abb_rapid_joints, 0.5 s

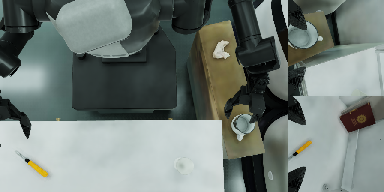R joints 19 -8 -28 -153 17 71 60, 373 -340 222, 77 22 -60, 27 -96 0, 92. L joints 42 29 37 -120 18 45 -34, 288 482 45, 61 -13 -78, -21 -98 0, 84. Camera 393 103 1426, -15 0 -99, 1 100 0
T_ROB_R: MoveAbsJ [19.1,-7.9,-28.1,-152.8,17.3,70.6,59.8], vmax, fine, tool0;
T_ROB_R: g_MoveTo 92.4;
T_ROB_L: MoveAbsJ [42.1,28.6,36.9,-119.7,18.5,44.6,-33.8], vmax, fine, tool0;
T_ROB_L: g_MoveTo 83.6;

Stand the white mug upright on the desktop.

T_ROB_L: MoveAbsJ [40.4,28.7,34.0,-116.2,17.3,42.2,-32.9], vmax, fine, tool0;
T_ROB_L: g_MoveTo 27.6;
